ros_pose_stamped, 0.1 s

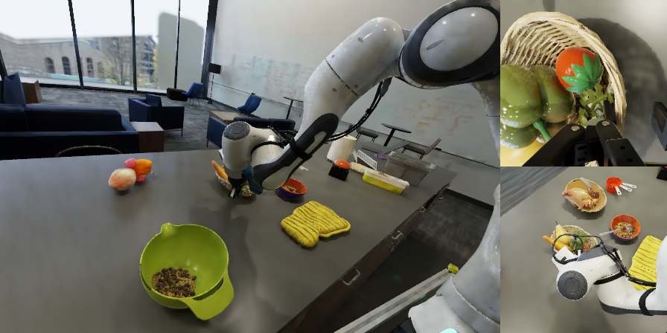R 605 244 44, 39 -33 -86, -67 53 -51, 37. Camera 25 572 476, 77 -47 -42, -43 -88 21
pose: {position: {x: 0.6052, y: 0.2445, z: 0.0440}, orientation: {x: -0.417, y: 0.869, z: -0.242, w: 0.110}}
gripper: {position: 0.0366}

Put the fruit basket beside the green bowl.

pose: {position: {x: 0.6040, y: 0.2463, z: 0.0430}, orientation: {x: -0.418, y: 0.869, z: -0.240, w: 0.110}}
gripper: {position: 0.0362}
